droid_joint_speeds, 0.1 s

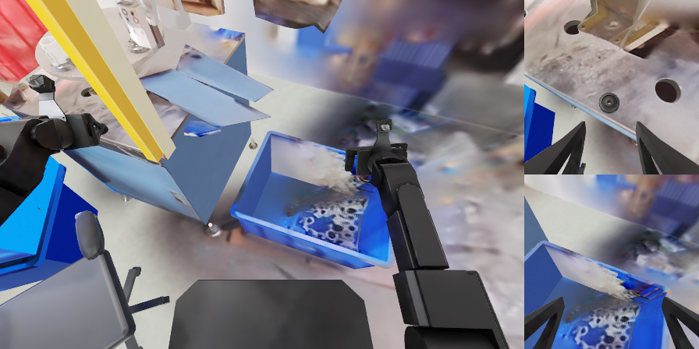R joints -5 8 0 -85 -1 1 34, 602 -268 566, 83 -7 -55, 0 -99 12, 99. L joints 11 -52 -19 98 53 26 -43, 579 429 678, 72 10 -69, 13 -99 0, 51. Torso joints 160. Base. Camera 218 23 1093, 50 0 -87, 0 -100 0

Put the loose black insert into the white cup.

[0.00, 0.00, 0.00, 0.00, 0.00, 0.00, 0.00, 0.01, 0.15, 0.10, -0.09, -0.26, -0.04, -0.16, 0.09, 0.50, 0.000, 0.000, 0.000, 0.00]
